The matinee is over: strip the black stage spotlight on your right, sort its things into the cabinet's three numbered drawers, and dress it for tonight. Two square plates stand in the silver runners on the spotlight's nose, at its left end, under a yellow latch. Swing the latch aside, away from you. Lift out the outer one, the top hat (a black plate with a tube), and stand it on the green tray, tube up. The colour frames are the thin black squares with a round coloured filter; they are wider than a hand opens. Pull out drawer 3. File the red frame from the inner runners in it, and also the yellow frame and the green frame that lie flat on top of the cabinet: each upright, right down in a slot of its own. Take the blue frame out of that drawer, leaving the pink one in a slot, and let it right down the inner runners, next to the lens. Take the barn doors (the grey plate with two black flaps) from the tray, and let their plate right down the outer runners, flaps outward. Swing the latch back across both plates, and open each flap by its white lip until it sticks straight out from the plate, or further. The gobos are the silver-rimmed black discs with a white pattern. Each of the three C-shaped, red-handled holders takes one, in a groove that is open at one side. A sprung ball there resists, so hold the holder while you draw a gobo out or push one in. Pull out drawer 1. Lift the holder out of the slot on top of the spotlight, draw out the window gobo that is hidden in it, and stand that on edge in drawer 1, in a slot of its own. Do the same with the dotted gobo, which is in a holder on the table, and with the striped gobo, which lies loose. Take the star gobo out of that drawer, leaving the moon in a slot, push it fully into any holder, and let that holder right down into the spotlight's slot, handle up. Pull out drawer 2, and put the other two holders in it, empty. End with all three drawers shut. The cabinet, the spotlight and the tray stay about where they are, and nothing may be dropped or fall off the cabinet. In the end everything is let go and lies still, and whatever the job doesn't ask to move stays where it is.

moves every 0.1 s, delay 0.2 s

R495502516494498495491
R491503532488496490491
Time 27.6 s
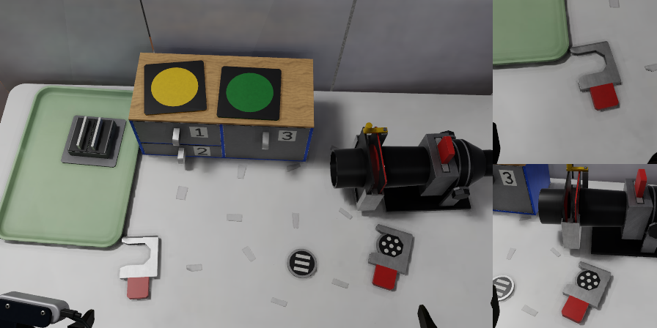C564 R571673283488548587599502513100 L430686283516572567599493484100

R487505553483491486481
R486505566482488486485
R486505573484485488478
R487505576485482491485
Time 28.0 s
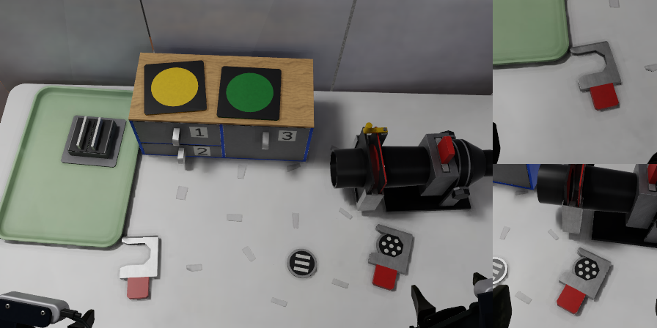C564 R567677296489567573597492522078 L430686283516572567599493484100

R488506577488480494478
R489507577490479496485
R490510576492478498478
R491512575493478499485
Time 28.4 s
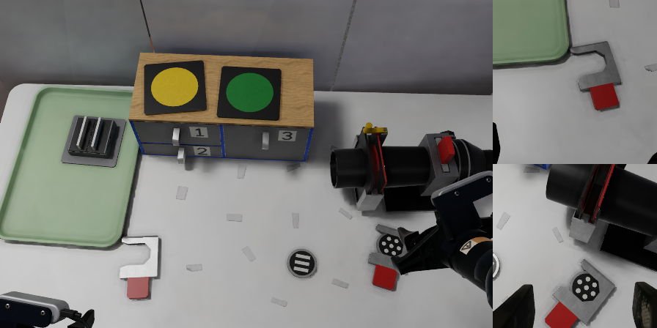C564 R563681320481581555589491544051 L430686283516572567599493484100

R492514573495477501481
R491515572496476502487
R491515569499476504493
R491515567501477505500
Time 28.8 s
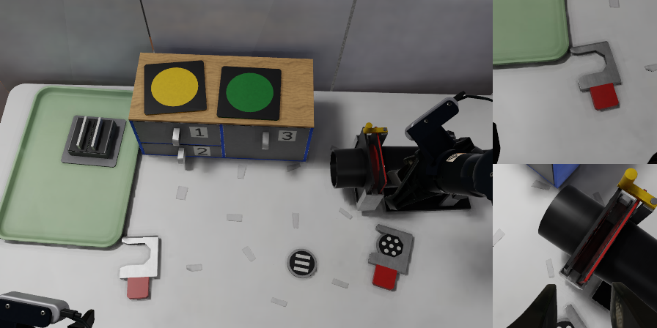C564 R560686346468585542576496565025 L430686283516572567599493484100

R494512551502482505500
R496509536502487504500
R498504518501493503500
R500500508500497502500
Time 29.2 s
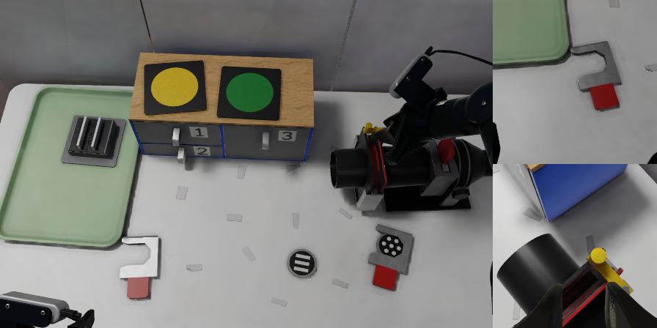C564 R558692365456583535560498580025 L430686283516572567599493484100

R501499502
R501498501
R502499501
R502499501
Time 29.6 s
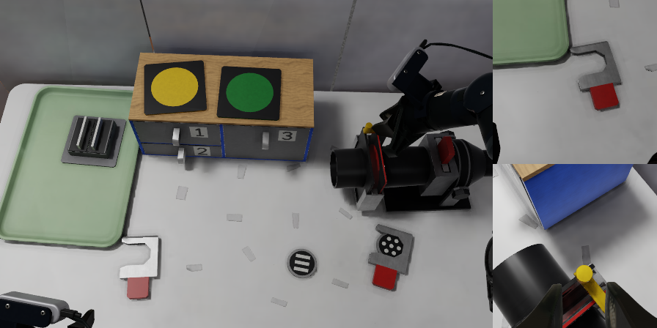C564 R557692366455583534558499581025 L430686283516572567599493484100

hold
hold
hold
hold
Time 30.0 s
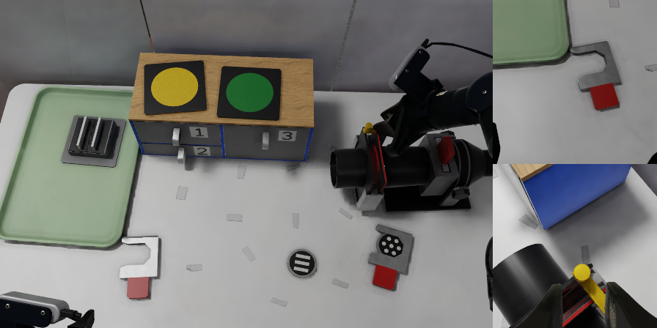C564 R558692367454582534558499581025 L430686283516572567599493484100

hold
R497505502
R495511504
R491517506
R489522508
R489521507501500499490
R490519505500500499490
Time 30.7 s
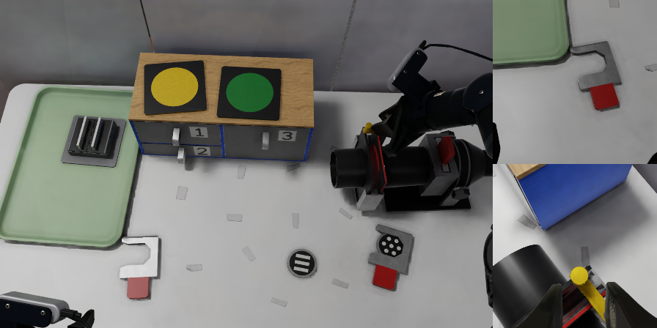C564 R557695368454582534558500581025 L430686283516572567599493484100

R493512506500503499494
R497508509500506500500
R502505515500512500500
R507503520500516500500
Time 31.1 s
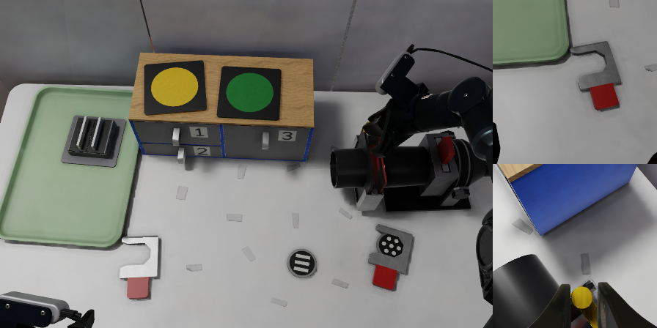C564 R554699370454582534559499581015 L430686283516572567599493484100

R513502523501519499500
R519501523501520498500
R525501519502521498500
R529500516502521497500
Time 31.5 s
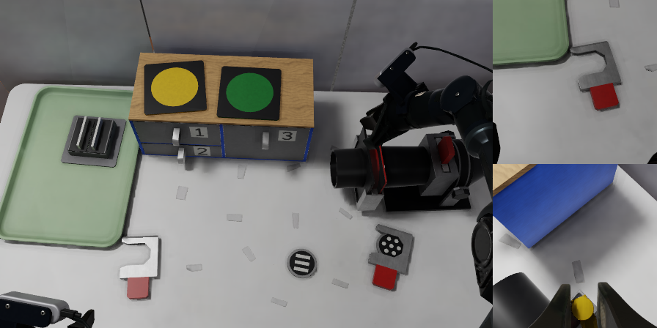C564 R554700375458582539571503570015 L430686283516572567599493484100

R528501511502517497500
R525501505502513497500
R519501502501508498500
R513500501501505497500
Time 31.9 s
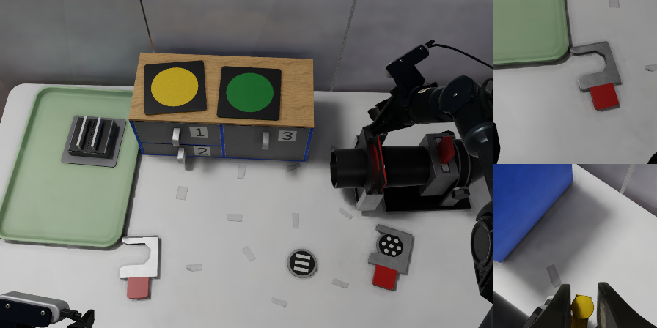C564 R560700378466582546582502557015 L430686283516572567599493484100

R510499500501503497500
R509499500502502498500
R508499500502502498500
R508499501502502498500
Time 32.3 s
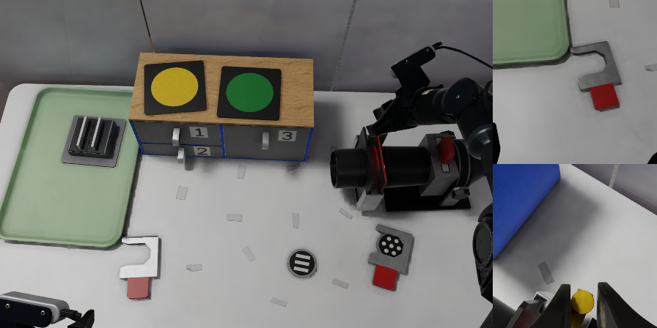C564 R561701378468583546584502555015 L430686283516572567599493484100

R507498501
R505498501
R504499501
R502499500
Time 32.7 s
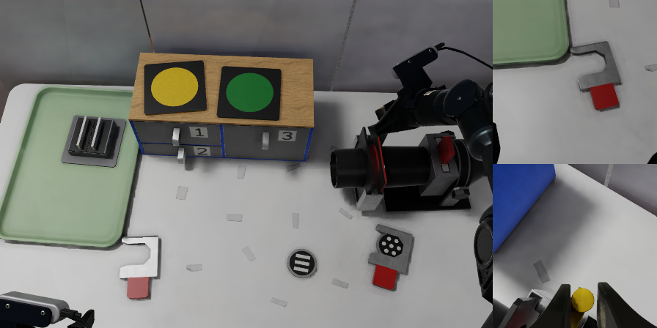C564 R563701378469582548584500554015 L430686283516572567599493484100

hold
hold
hold
hold
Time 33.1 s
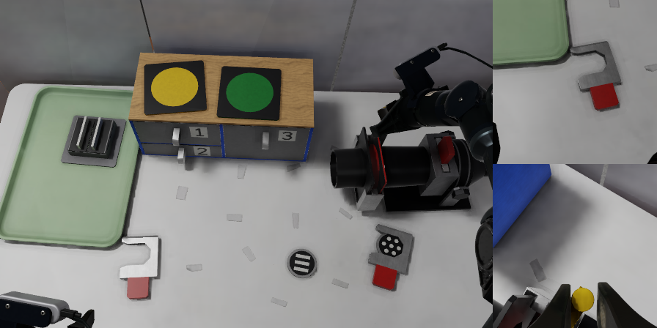C564 R563701378470582548585500553015 L430686283516572567599493484100

R499486500
R500474500
R500469500500500500505
R499468501501500500505
R497477498500503500500
R493491492497504500500
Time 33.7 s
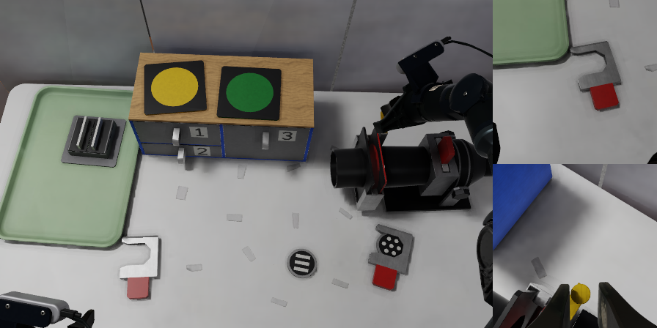C564 R565693379471582549585498553019 L430686283516572567599493484100

R486502478494511500500
R480508466491518499500
R476511458491524499494
R476511456493527499494
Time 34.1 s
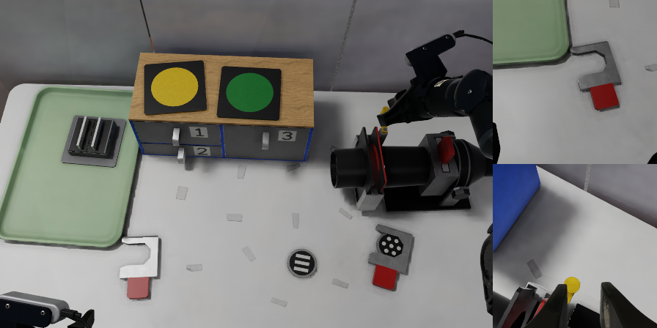C564 R564691374479584549591498542019 L430686283516572567599493484100

R479511457496526499495
R481511460498525500500
R486514471500518501500
R489516481500512501500
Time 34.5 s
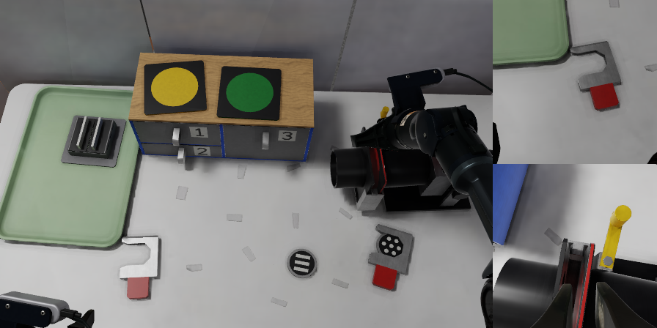C564 R558693359496587548599497514013 L430686283516572567599493484100

R492516491500505500500
R494515496
R494510498
R494507498
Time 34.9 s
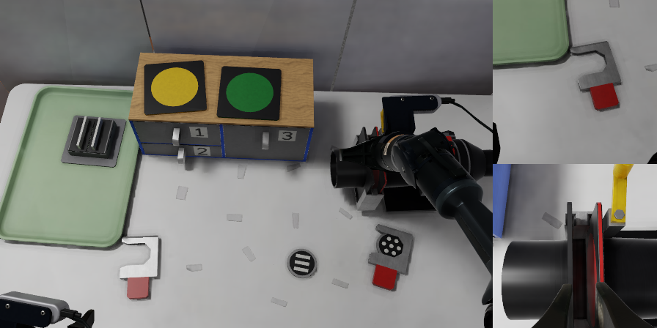C564 R557697355501587550600497503013 L430686283516572567599493484100

R494507497
R494507497
R496506497
R498505498
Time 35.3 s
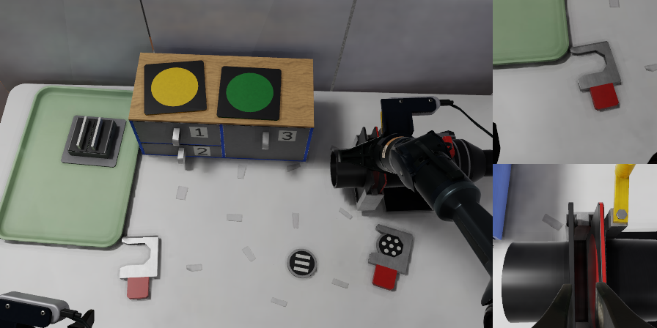C564 R556698355501586550600497504013 L430686283516572567599493484100

R499503499
R500502499
hold
hold
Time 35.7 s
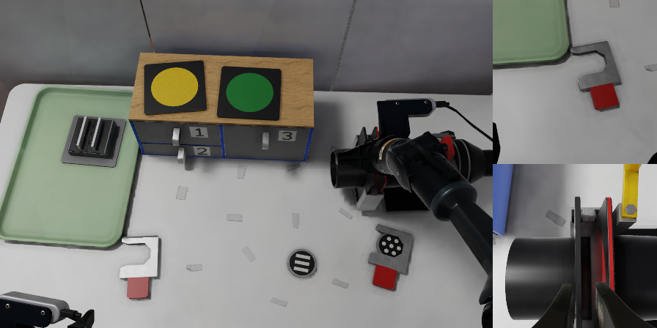C564 R555699355501587549600497504013 L430686283516572567599493484100

hold
R499506499
R499512500
R498519500
R498522502
R499517502
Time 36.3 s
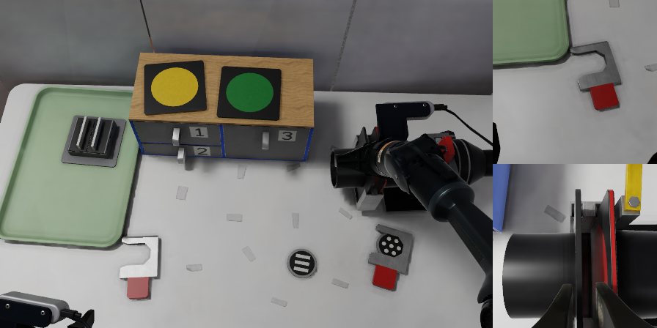C564 R555702354501588548600497504013 L430686283516572567599493484100

R499512502
R499505503
R499501503
R499499502
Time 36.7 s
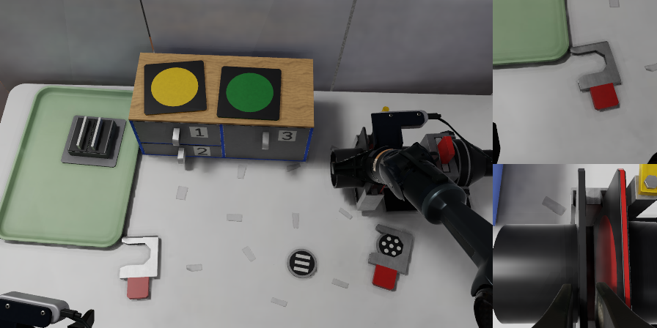C564 R555708354501588548600496504013 L430686283516572567599493484100

R500499502
hold
hold
hold
hold
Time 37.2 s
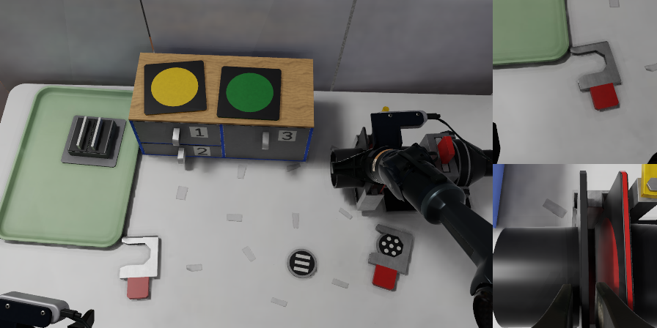C564 R555707354501587549600497504013 L430686283516572567599493484100

R500500500500500501487
R500500500500500501487
hold
hold
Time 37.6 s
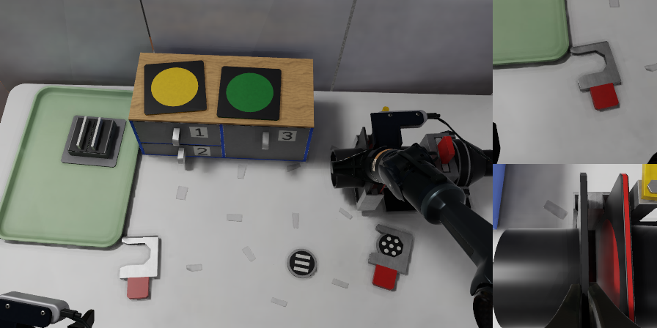C564 R555707355501587549600497504004 L430686283516572567599493484100

hold
hold
hold
hold
hold
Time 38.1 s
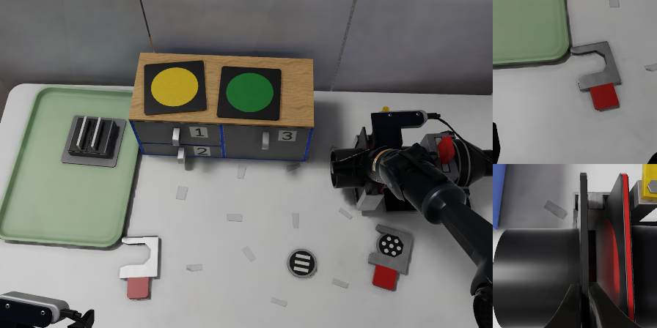C564 R555707355500587549600497504004 L430686283516572567599493484100

R499486499 L511496511494497490500
R500472499 L521493521488495481500
R501455499 L534488536481490470500
R501441500 L542482546478485465500
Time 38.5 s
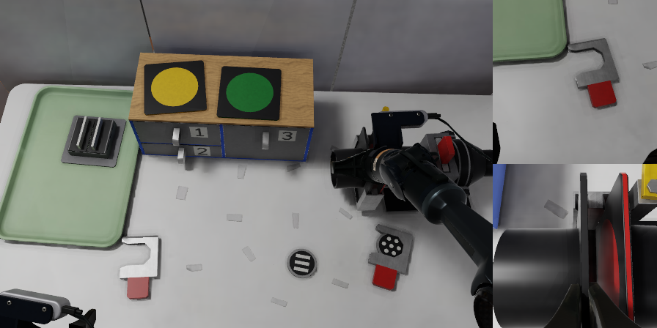C564 R555706354500587549600498504004 L432686285519576562598486486100

R501436500 L548480553476482463500
R501436500 L552480556474480463500
R500449499 L555480558473478464500
R500462499 L557480558472477465500
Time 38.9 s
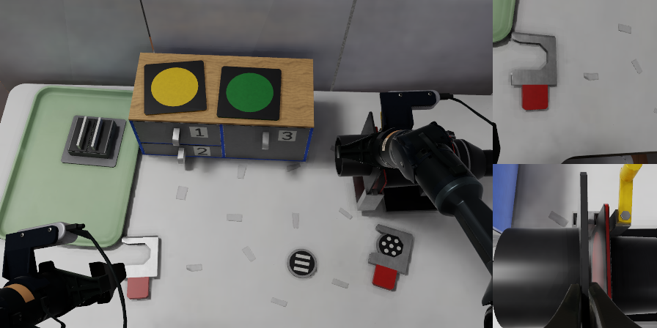C564 R555689355500588548600498504004 L446682300539581544586451513100

R489472499503499502497 L558481559471476466500
R478475500505497504497 L558482559471475467500
R457469501509494508497 L558483559470475468500
R441462502513493511497 L559482559470475468500
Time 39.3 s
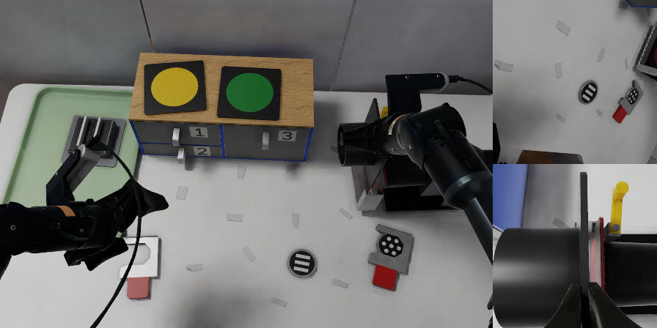C564 R552682354499588548600498506004 L464678319558576529556437553100

R432457503515492514497 L559482560470475468500
R429454504516492515497 L560482560470476468500
R445460504514494513497 L558482559470477468500
R460467504511496510497 L557482557470478469500
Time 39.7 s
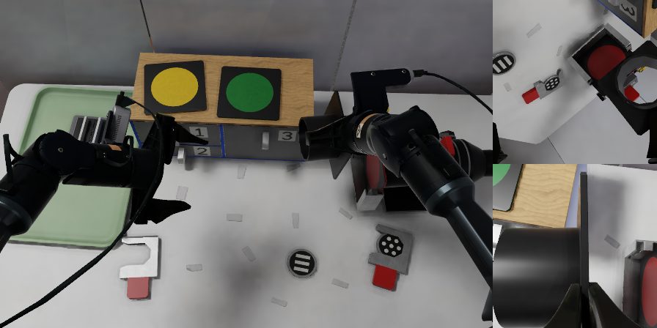C564 R532674354484581556598508517004 L483674338574563524517448584100

R479477504508498506497 L545485544476482475500
R491483505505500504497 L533488532482487481500
R497487505504501502497 L519491517490493488500
R499487505504501502497 L510493508495497493500
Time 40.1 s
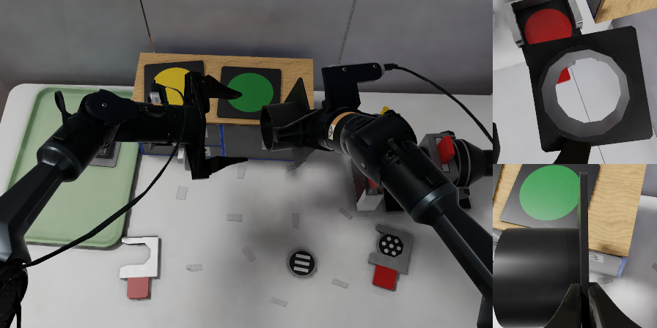C564 R522669354475576560596513523004 L498671354584549525486474596100

R499487505504501502497 L506494502498499497500
R499488505504501502497 L504495501
R499489504503501502497 L504495501
R499492502 L504497500
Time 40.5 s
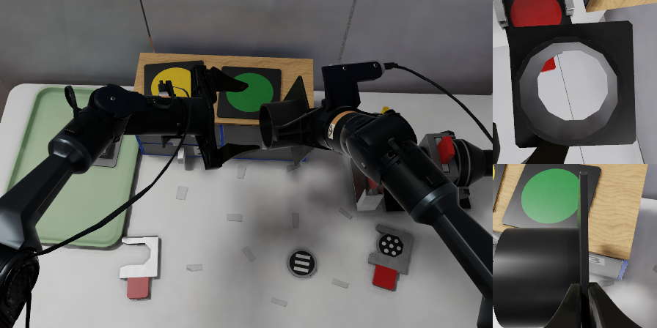C564 R522668355475575561596514522004 L500670356585546526483479596100

R500495501 L503498500
R500498500 L502499500
hold
hold
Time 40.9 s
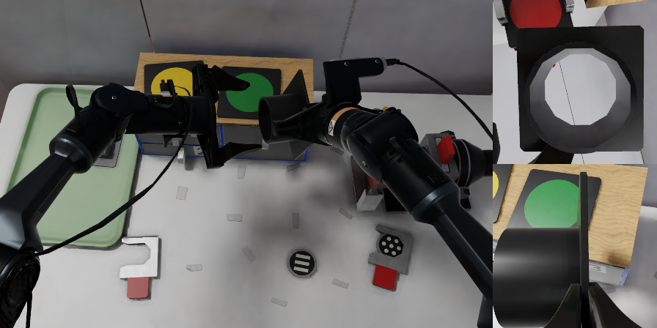C564 R522666355475574563596515522004 L501670356585546525483479596100

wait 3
L506503500
L511506501
L517510504
L520512506501499500500
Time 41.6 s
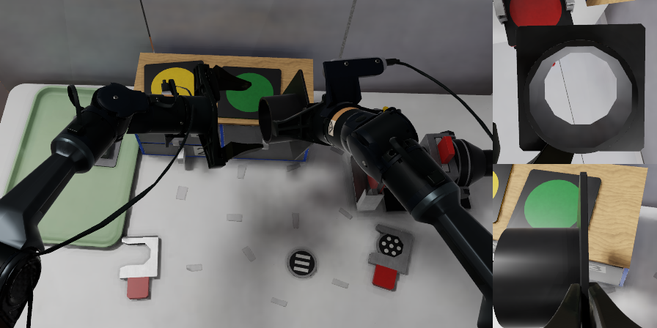C564 R522666356475574563596515522004 L502670356585546525483479596100

L521512508
L521511508
L516508507
L511506505
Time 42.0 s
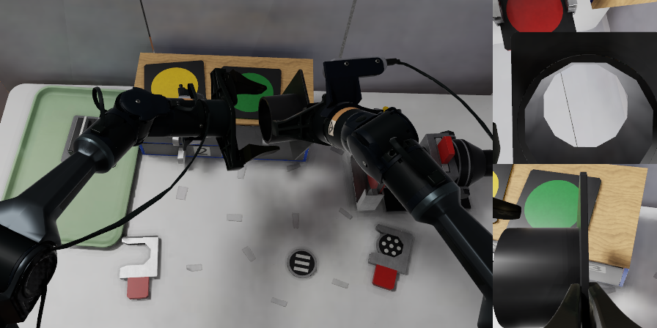C564 R522666355475574563596515522004 L510675357585546526482480596100

L505503503
L502501502
hold
hold
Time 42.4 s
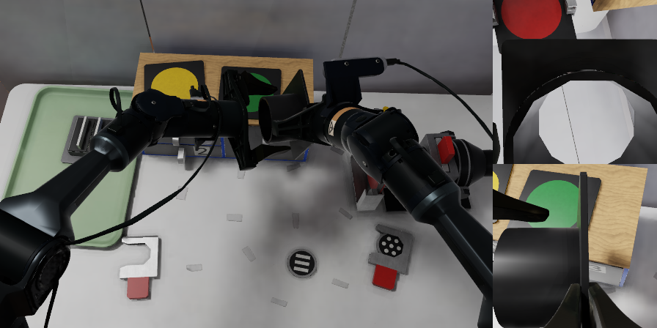C564 R522666355475574563596515522004 L512677358585546526481480596100

hold
hold
L499499500501500500460
L500499500501500500460
L500500500501500500460
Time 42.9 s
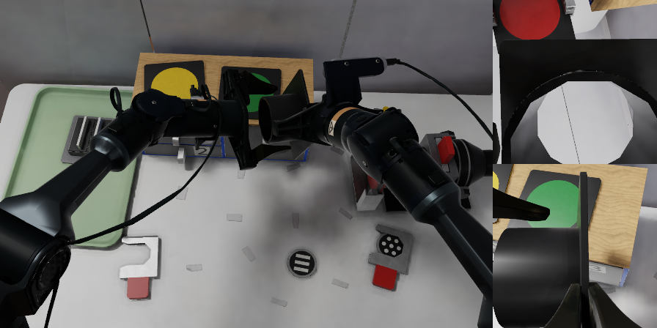C564 R522666355475574563596515522004 L512676359585545526482479596086

L500500500500500500460
L500500499500500500460
L500500499500500500460
hold
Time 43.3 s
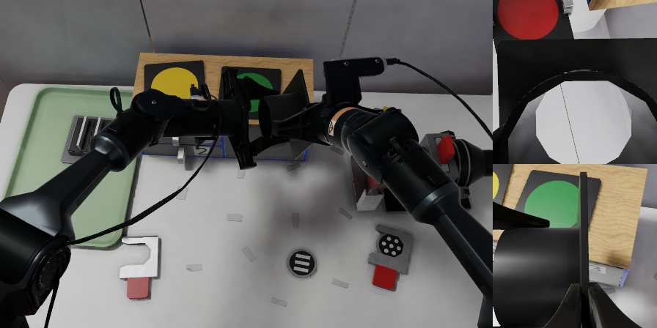C564 R522666356475573563596514522004 L512676359585545527481479596077

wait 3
R500500500500500500514
R500500500500500500513
R500500500500500500509
R501502499
R501504499 L499498501
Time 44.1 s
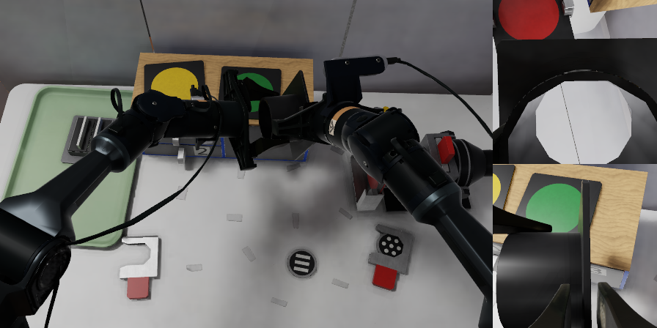C564 R522665356474573564596515522015 L512677359585546527481479596077

R501504499 L499498501
R501503499 L499498501
R501503499 L499498501
R503496493
R506490487
R508483481
R509480477
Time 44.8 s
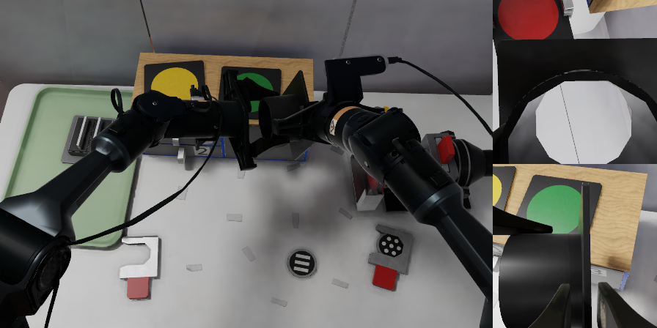C564 R522663355474572564596515522015 L512677359585546527481478596077

R508485481 L481506497507505507490
R506488486 L463514494513510515490
R503494492 L441524488520516524490
R501497496 L429531485524520530490
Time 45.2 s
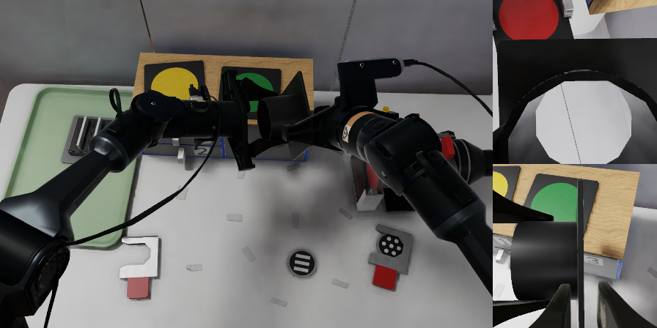C564 R525658349474573564596515522015 L509678358584548526486473595077

R500498498 L423534482525523532490
L422535481524525533490
R499499499 L422535482523526533490
L422535483522526533490
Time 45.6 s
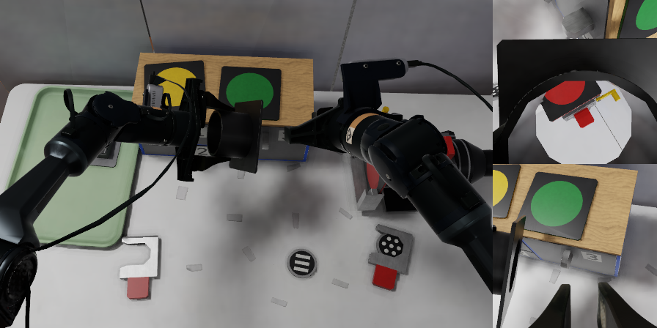C564 R525657348474573564596515522015 L484686355571566525518449584077

L422537485520527534490
L423538487518527534490
L423540489516527534490
L423541491514527533490
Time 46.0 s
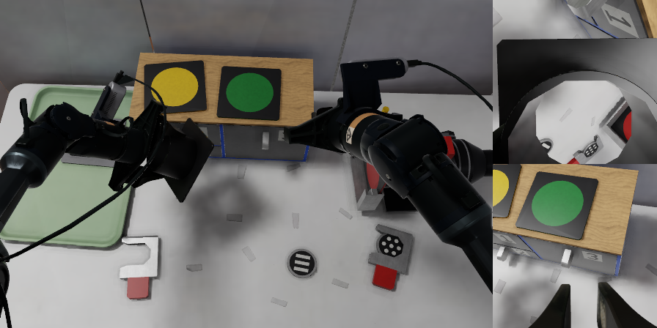C564 R525657348474573563596515522015 L459697351552582525558445560077

L422542495513527533490
L422542498512527533490
L422543499510527533490
L422545499508528533490
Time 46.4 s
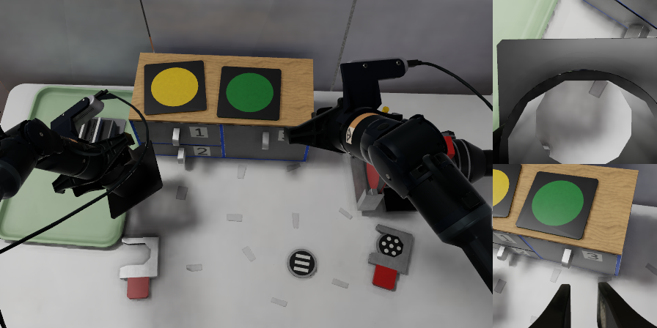C564 R525657348474573563596515522015 L434708349529592527588463531077

L431541498506526529490
L440536497504524526490
L462529497502516517490
L479525498500510510490
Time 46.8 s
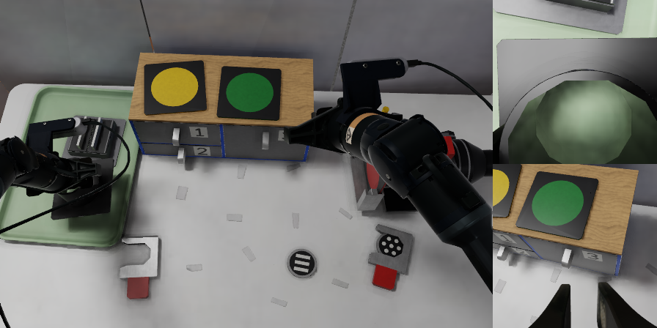C564 R525657348474573563596515522015 L411720349508595531600491503077

L491524498499505505490
L496525497499503503490
L498522497499502502490
L499519497
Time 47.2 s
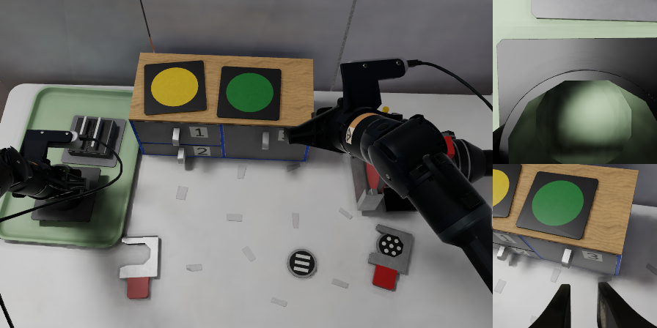C564 R525657348474573563596515522015 L406727349503595531600498495077

L500513497
L500509497
L500507497
L500507497
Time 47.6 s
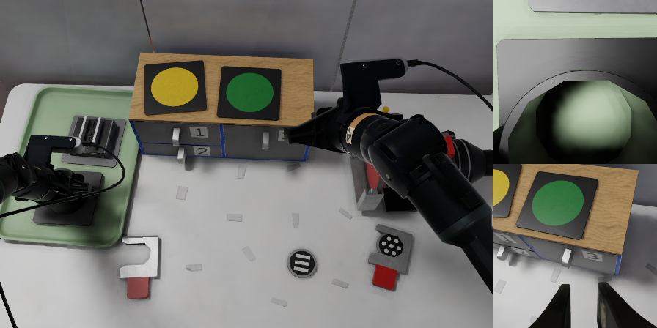C564 R525657348474573563596515522015 L406730349502595531600499495077

L500507497
L500507497
L500505497
L500503498
